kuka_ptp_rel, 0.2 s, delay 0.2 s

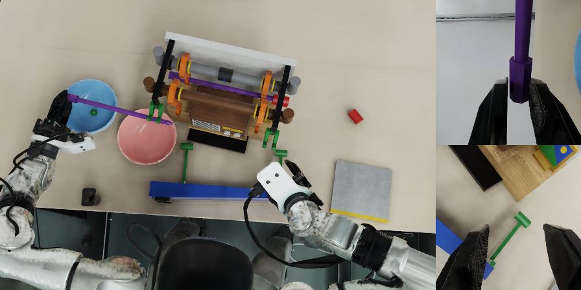R joints -86 -89 83 -52 96 33 -36, 254 -104 118, 66 29 -69, 65 -68 34, 46. L joints -37 93 -71 25 -3 -24 43, 347 348 142, 99 -13 -2, -2 2 -100, 16. Camera 77 -5 940, 26 3 -97, 13 -99 0

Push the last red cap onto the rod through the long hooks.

R: PTP_REL {A1 3.57, A2 -0.81, A3 1.14, A4 -1.23, A5 0.67, A6 -5.92, A7 -7.05}
R: GRIP(45.8)
L: PTP_REL {A1 -1.97, A2 -1.61, A3 0.53, A4 -0.40, A5 0.51, A6 2.07, A7 -1.90}
L: GRIP(1.1)
